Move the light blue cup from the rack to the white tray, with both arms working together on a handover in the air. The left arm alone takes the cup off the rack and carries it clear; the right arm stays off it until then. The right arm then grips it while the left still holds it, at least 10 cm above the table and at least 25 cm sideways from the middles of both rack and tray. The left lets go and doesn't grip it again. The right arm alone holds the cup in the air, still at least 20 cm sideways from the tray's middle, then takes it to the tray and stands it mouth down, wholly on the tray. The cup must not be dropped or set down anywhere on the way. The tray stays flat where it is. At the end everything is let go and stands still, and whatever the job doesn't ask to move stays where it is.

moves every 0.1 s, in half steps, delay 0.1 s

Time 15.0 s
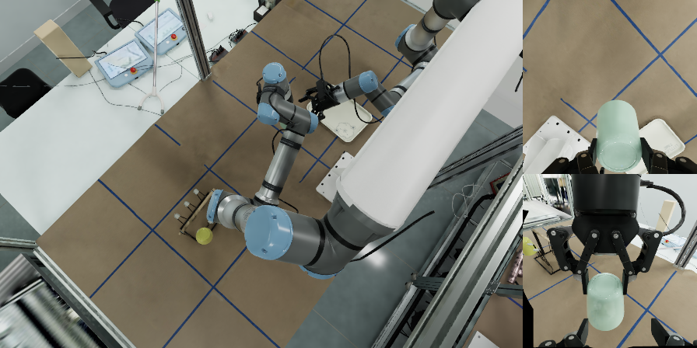C573 R537791411423563494491498600088 L528790407526597502491500600059

R500490482
R501494492
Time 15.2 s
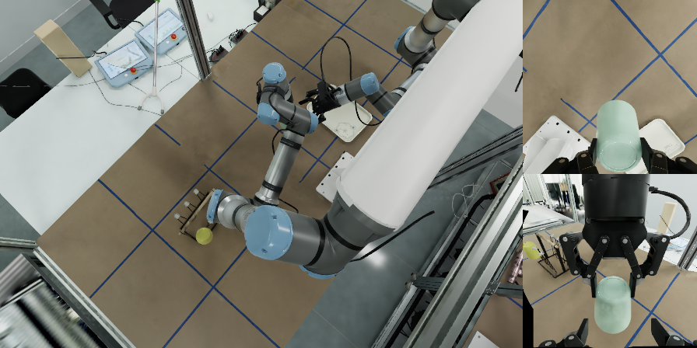C573 R537790408422562493491500600088 L528790407526597502491500600059

R500496496
R500496498
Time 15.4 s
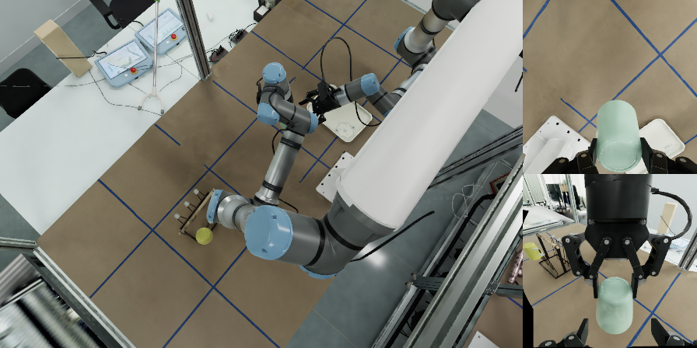C573 R537789408422562493491500600088 L528790407526597502491500600059

hold
hold
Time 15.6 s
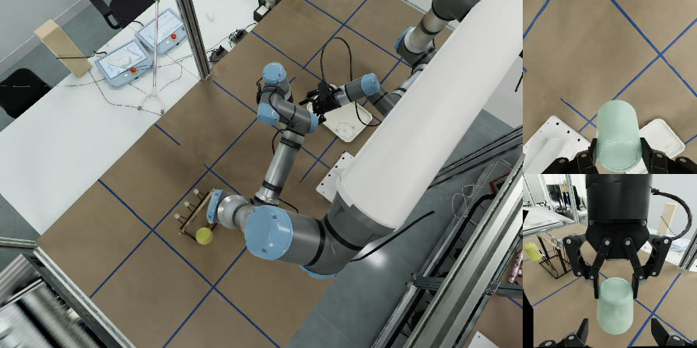C573 R537789408422562493491500600088 L528790407526597502491500600059

hold
hold
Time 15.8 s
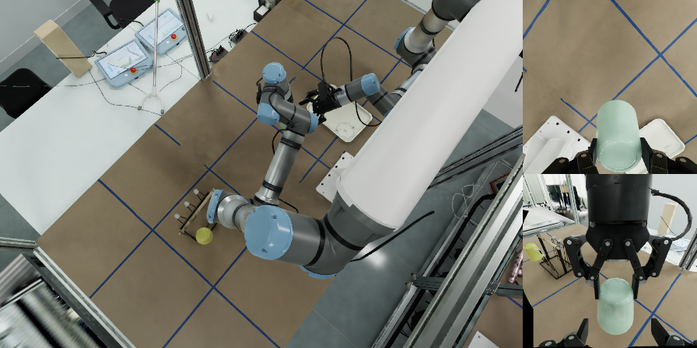C573 R537789408422562492491500600088 L528790407526597502491500600059

hold
R476520496
R435554488502500500500
R413572486
R423564489
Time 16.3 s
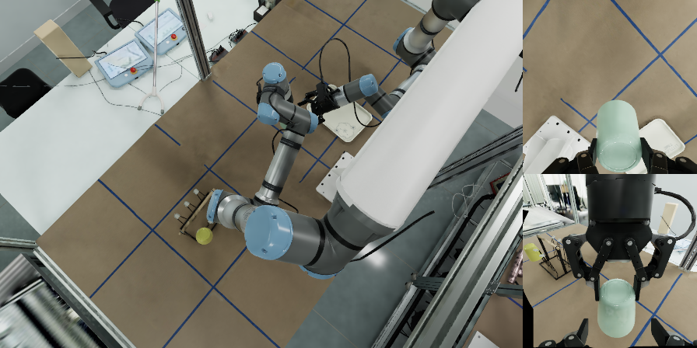C573 R534791407422562493491500600088 L528790407526597502491500600059

R444546493
R468528497
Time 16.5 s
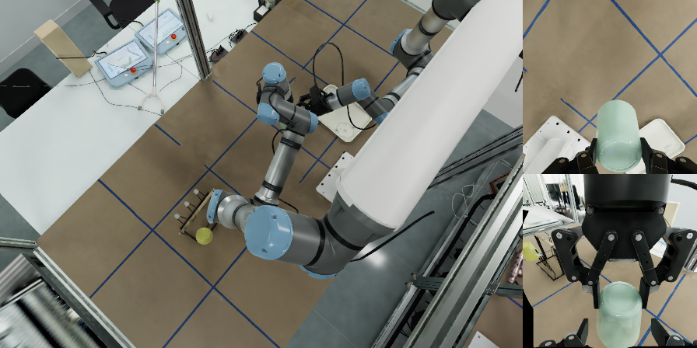C573 R528796406422562493491500600088 L528790407526597502491500600059

R484516500
R492508501
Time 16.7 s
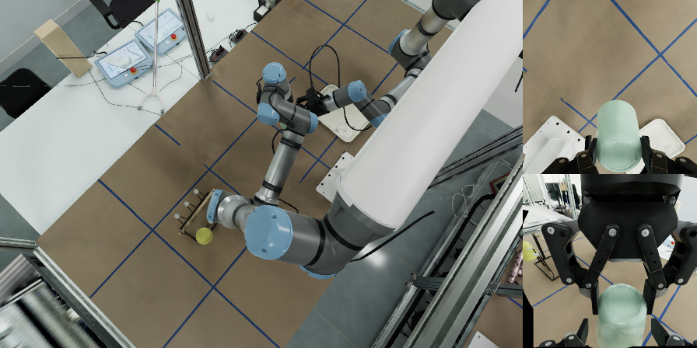C573 R526798406422562493491500600088 L528790407526597502491500600059

hold
R504498502
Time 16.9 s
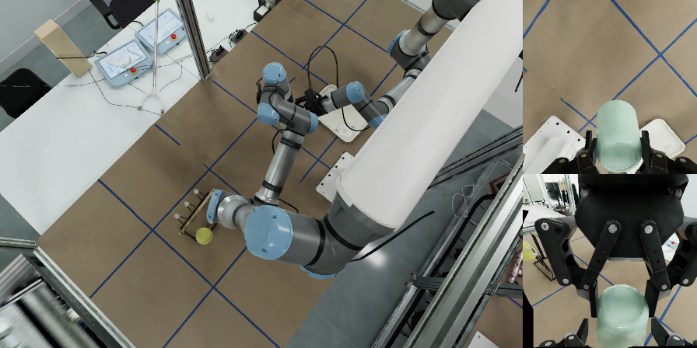C573 R525798406422562493491499600088 L528790407526597502491500600059

R506494501
R506494501
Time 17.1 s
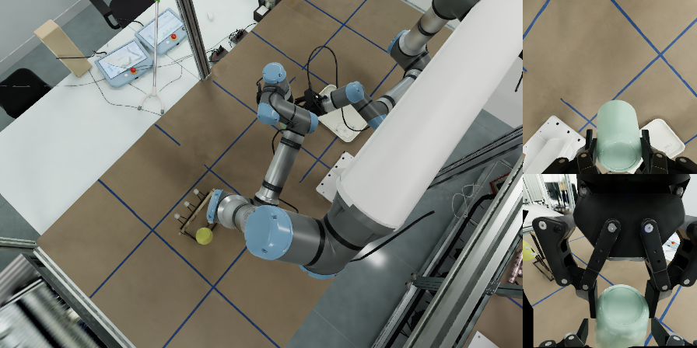C573 R525799406422562493491499600088 L528790407526597502491500600059

R506494501
R506496501
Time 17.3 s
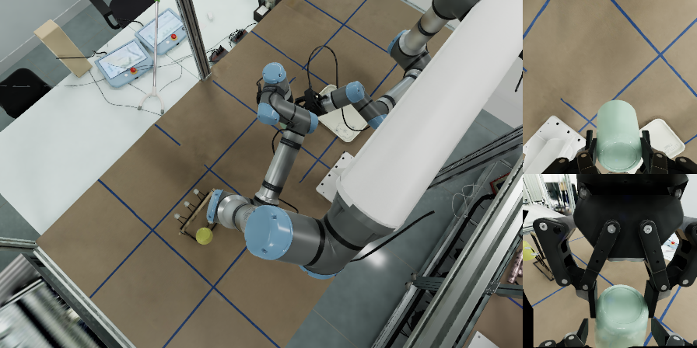C573 R525798406422562493491499600088 L528790407526597502491500600059

hold
hold
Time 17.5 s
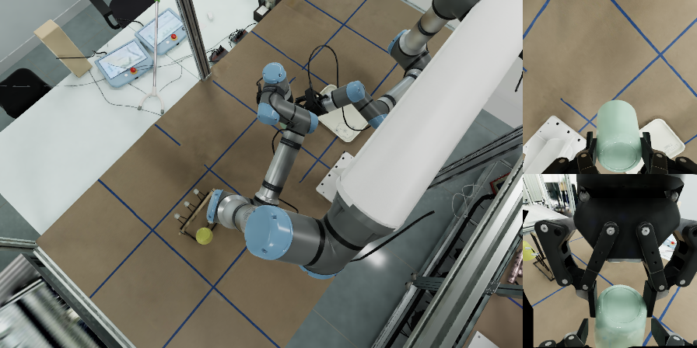C573 R526798406422562493491499600088 L528790407526597502491500600059

hold
hold
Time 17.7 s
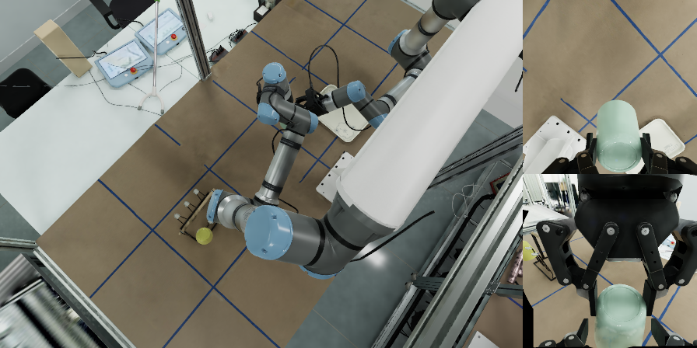C573 R526798406422562493491499600088 L528790407526597502491500600059

hold
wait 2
R498502500502500500460
